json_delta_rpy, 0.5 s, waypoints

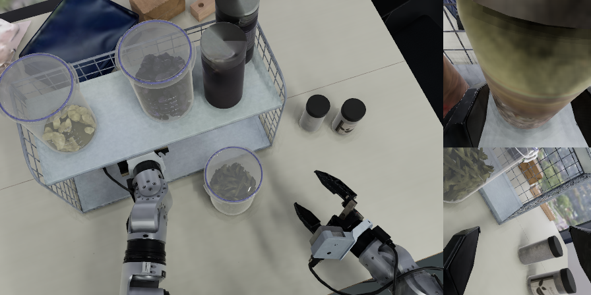R 254 -195 114, 91 35 -22, 38 -47 80, 75. L 477 61 50, 87 2 -48, 2 -100 -1, 62. Camera 128 7 846, 32 -11 -94, -32 -95 0

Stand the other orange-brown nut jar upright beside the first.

{"right": {"position": {"x": 10.4, "y": 9.4, "z": -7.5}, "rotation": {"roll": -5.0, "pitch": -4.5, "yaw": 6.8}, "grip": 0.45}, "left": {"position": {"x": -11.9, "y": -0.7, "z": 1.5}, "rotation": {"roll": 0.1, "pitch": 0.1, "yaw": 0.1}, "grip": 0.94}}
